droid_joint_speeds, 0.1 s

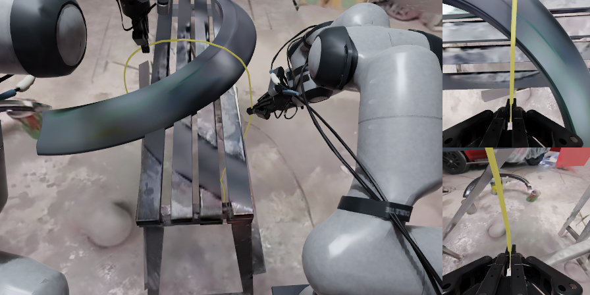R joints -7 57 0 -90 73 127 -138, 697 -207 781, 24 74 -63, 95 -31 0, 6. L joints -16 32 6 -81 -5 114 83, 701 134 1049, 1 -4 -100, -100 4 -1, 6. Camera -128 -18 1605, 62 -7 -78, -7 -100 3

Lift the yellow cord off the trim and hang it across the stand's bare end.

[0.18, -0.62, -0.20, -0.35, -0.49, -0.01, 0.45, 1.00, 0.06, -0.15, 0.02, 0.08, 0.04, -0.26, 0.04, 1.00]
